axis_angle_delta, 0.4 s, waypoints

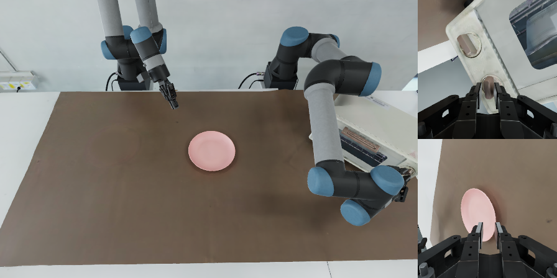R 377 -151 157, 58 40 -71, -58 -40 -71, 18. L 702 652 148, -48 86 -14, -79 -36 49, 19. Camera 1043 -41 890, -56 3 -83, 3 100 2

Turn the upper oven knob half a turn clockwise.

right position: 0.0 0.0 0.0; rotation: -0.20 -0.95 0.22 0.1; gripper: 1.8
left position: 0.0 0.2 0.1; rotation: -0.49 0.86 -0.14 49.7; gripper: 1.9
